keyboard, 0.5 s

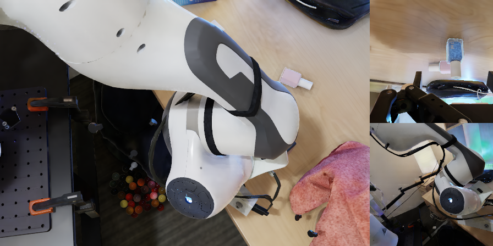R 157 845 287, 44 70 56, -81 3 59, 87. Camera 926, 0 95 31, 100 0 0

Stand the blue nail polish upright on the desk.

> a7 r26 s9
